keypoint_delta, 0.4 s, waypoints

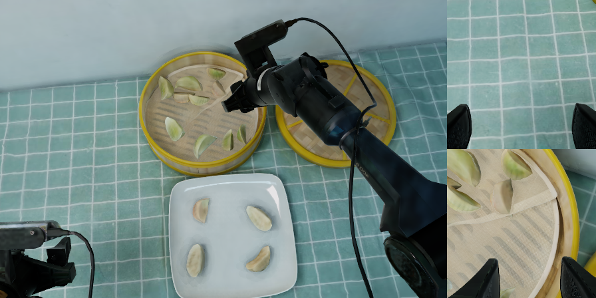R 47 642 369, -23 87 44, 88 -1 47, 38. L -273 600 76, -2 79 61, 100 0 3, 64. Camera 773, 0 93 36, 100 0 0

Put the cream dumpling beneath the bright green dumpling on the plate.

R466521524499500499489500498 L500500500504500500495500500
